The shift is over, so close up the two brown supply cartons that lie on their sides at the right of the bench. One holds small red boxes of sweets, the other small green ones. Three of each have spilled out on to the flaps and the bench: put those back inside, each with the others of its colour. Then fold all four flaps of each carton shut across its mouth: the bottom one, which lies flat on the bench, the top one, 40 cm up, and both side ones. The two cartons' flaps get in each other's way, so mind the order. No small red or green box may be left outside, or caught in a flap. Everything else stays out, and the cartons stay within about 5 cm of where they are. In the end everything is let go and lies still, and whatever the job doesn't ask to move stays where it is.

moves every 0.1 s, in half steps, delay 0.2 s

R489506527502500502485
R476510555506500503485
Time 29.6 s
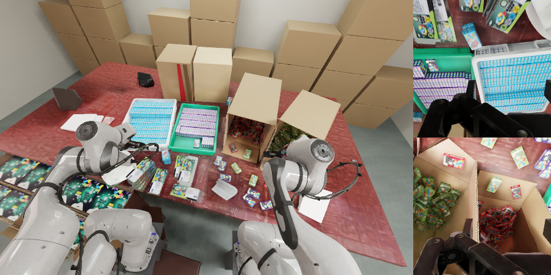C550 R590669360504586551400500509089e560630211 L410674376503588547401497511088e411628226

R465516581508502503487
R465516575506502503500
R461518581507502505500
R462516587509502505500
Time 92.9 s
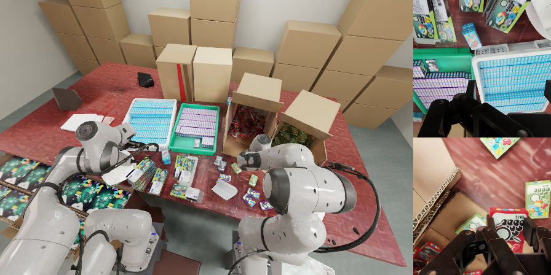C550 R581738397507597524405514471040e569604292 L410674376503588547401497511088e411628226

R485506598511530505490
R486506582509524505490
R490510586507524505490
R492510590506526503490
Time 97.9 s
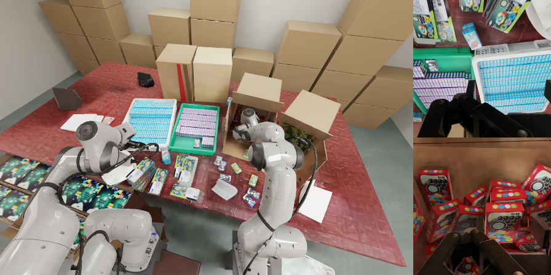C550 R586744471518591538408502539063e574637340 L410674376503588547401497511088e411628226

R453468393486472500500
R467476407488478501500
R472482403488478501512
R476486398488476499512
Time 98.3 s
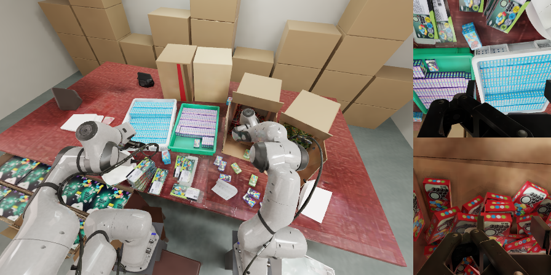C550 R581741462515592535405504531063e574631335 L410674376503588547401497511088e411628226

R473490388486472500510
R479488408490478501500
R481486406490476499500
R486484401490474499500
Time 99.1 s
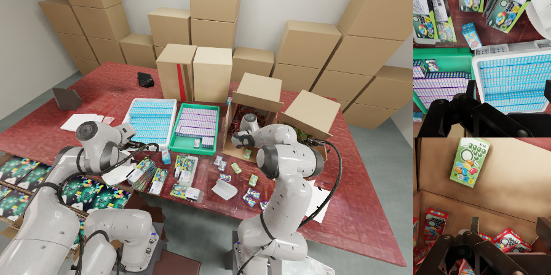C550 R574741440509596527400507507075e575620323 L410674376503588547401497511088e411628226

R485500393490470497500
R490496417494478499500
R490504419492478499500
R488512419492476501500
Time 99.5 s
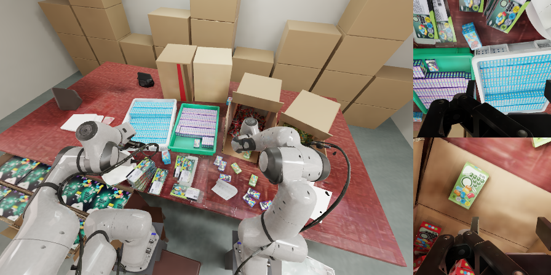C550 R572742428507597522401508493075e575615317 L410674376503588547401497511088e411628226

R485522409488474501500
R489516427490480501500
R490520429490480501500
R487524427490478501500
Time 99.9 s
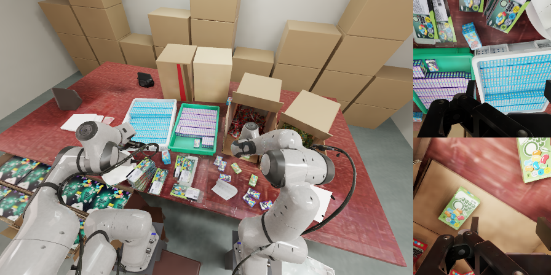C550 R570746417504599516402507481075e575613313 L410674376503588547401497511088e411628226

R487530423488476501500
R488524435490480501500
R491518443492482501500
R492514451494484501500
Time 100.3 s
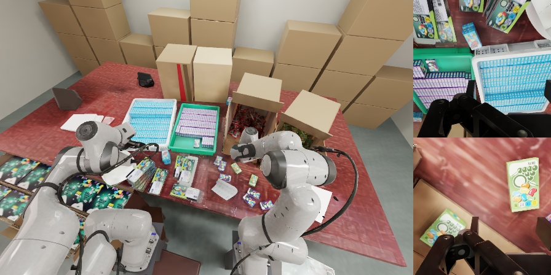C550 R568753405501600508405504468075e575612312 L410674376503588547401497511088e411628226

R493510457496486500500
R496508462496488498500
R496504468498490498500
R497500474498492500500
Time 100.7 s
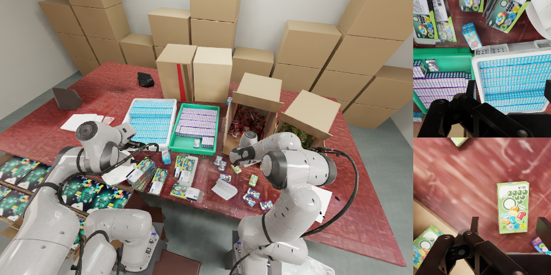C550 R566757398500600503408501460075e575612312 L410674376503588547401497511088e411628226

R497498478500492500500
R498498482500494500500
R500498482500494500500
R498498484500494500500
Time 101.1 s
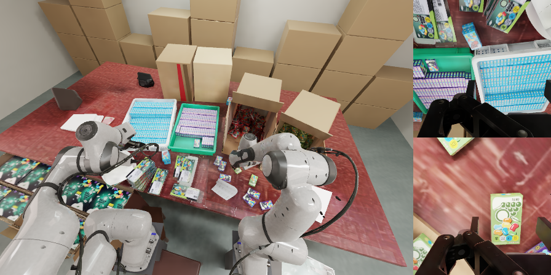C550 R565759394500600500410500456075e575612312 L410674376503588547401497511088e411628226

R499496488
R501494494
R502492498
R502490500
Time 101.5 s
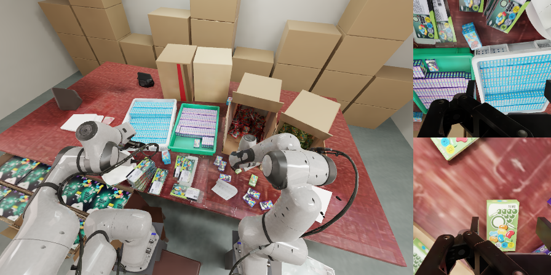C550 R565760391500600499411499454075e575612312 L410674376503588547401497511088e411628226

R502490500
R502490500
R502490500
R502490500
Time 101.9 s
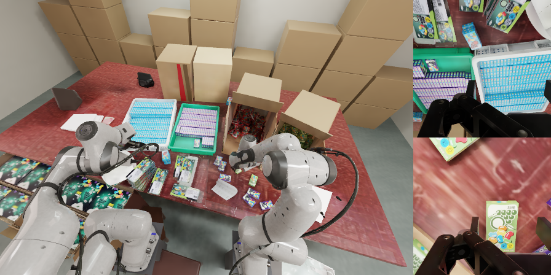C550 R565760391500600498411499454075e575612312 L410674376503588547401497511088e411628226

R502492500
R500496500
hold
hold
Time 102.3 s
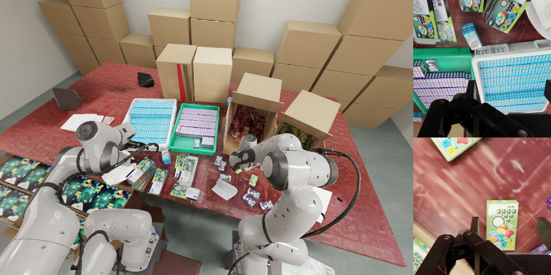C550 R565759391500600499411499454075e575611311 L410674376503588547401497511088e411628226

hold
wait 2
R500530502
R500560504
R500574504
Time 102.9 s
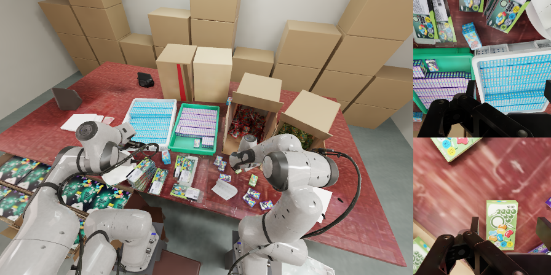C550 R565759391500600500411500453075e575611311 L410674376503588547401497511088e411628226

R500580504
R496564504
R497544508
R498524514
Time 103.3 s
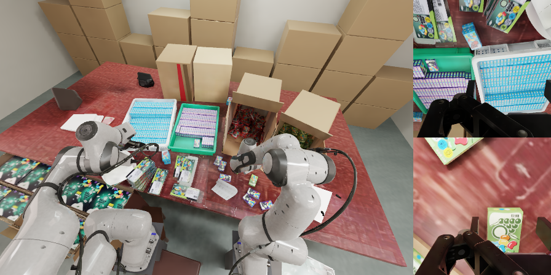C550 R566765390500600501412500453075e577614314 L410674376503588547401497511088e411628226

R498514516
R500510516500502496460
R500512514500502496460
R499512510498502498460
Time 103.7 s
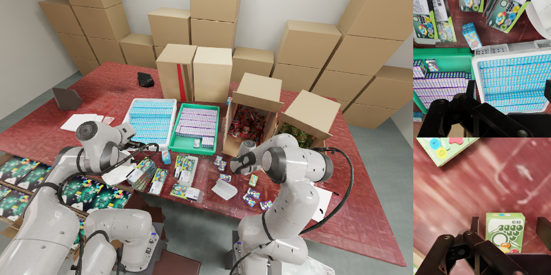C550 R565769390499600500412499453073e577616318 L410674376503588547401497511088e411628226

R499510506498500498460
R500508502498500500460
R502504500498500500460
R502456498498500500460
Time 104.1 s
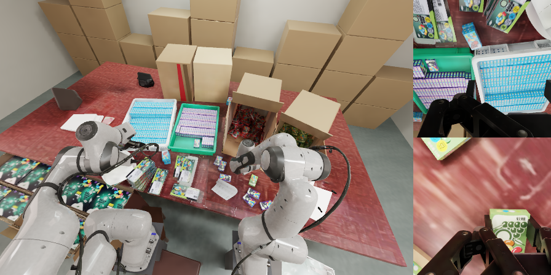C550 R565770391500600501412500453046e577617319 L410674376503588547401497511088e411628226

R502408498498500500460
R502410496
R503420492
R504446483
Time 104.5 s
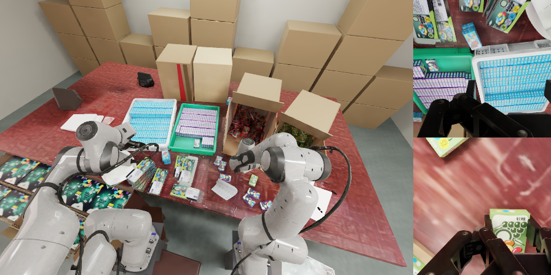C550 R565767393500600500411500454045e577616318 L410674376503588547401497511088e411628226

R503470477
R501482476
R504486479
R504488485
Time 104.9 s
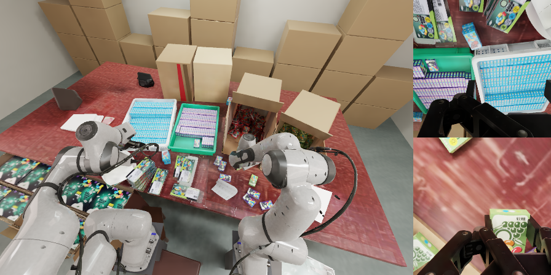C550 R565760394500600500411500454045e575612313 L410674376503588547401497511088e411628226

R501490494
R500494498
R498498502
hold
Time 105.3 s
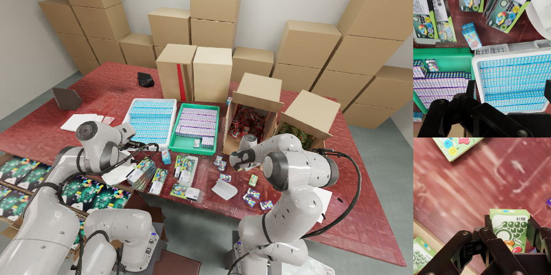C550 R565759391500600500412500453045e575611310 L410674376503588547401497511088e411628226

R498502504
R498502504
R498502504
R498502504
R498502504
R498502504
R498502504
R498502504
R523494487502510498490
R547486472506520497490
R571478457507530495490
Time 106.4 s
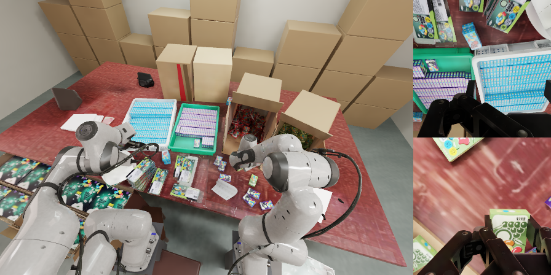C550 R565758391500600500412500453045e575610309 L410674376503588547401497511088e411628226

R565476456507526495490
R569470450511528493490
R568466448513530492490
R576464441515534492490
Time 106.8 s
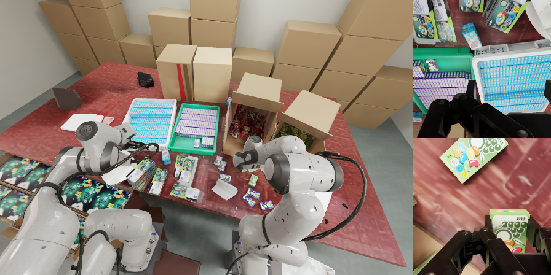C550 R573757387501600500407501463045e575609306 L410674376503588547401497511088e411628226

R563468450513528494490
R564468448513530492490
R566466446513530492490
R574466443513534492490
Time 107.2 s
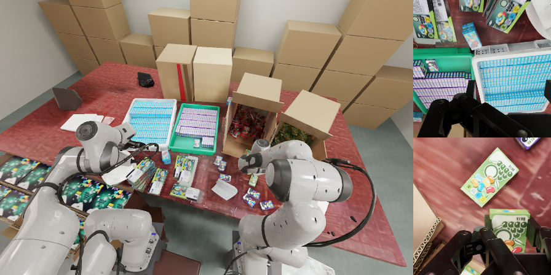C550 R582754382503600503403504474045e573606299 L410674376503588547401497511088e411628226

R561470451511528495490
R568472458513532492490
R574474465515534492490
R575478469515534492490
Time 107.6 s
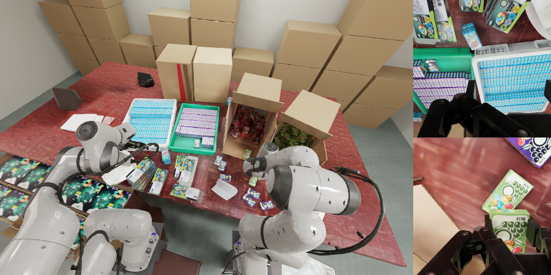C550 R593750375506600506401507489045e572604291 L410674376503588547401497511088e411628226

R585488484513538490490
R591496501513540490490
R580500513511536491490
R577512535511534493490
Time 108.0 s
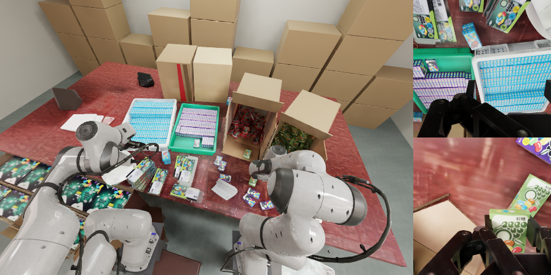C550 R604747371510599509401510507045e572603287 L410674376503588547401497511088e411628226

R573522554511534495490
R575532570511536495490
R557532560508528497490
R558538564508526499490
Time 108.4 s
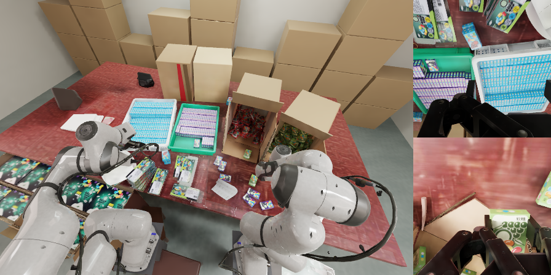C550 R615747374517598511404514525045e575604290 L410674376503588547401497511088e411628226

R560538567508528499490
R571538572510532497490
R558534562508524497490
R558536564507526495490
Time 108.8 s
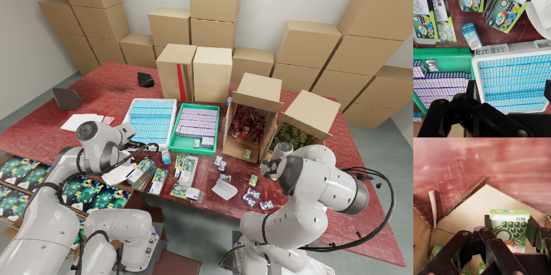C550 R622749381519597511408514537045e582606297 L410674376503588547401497511088e411628226

R556538568507528495490
R563538573507530495490
R552534562505524495490
R554536564506524497490
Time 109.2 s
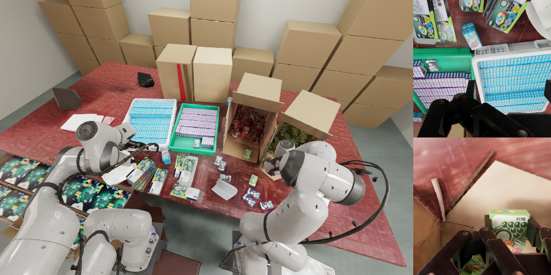C550 R632752388523597511415514550045e588611305 L410674376503588547401497511088e411628226

R553536570506526497490
R555534574508528499490
R544532563506522499490
R531532561506518501490
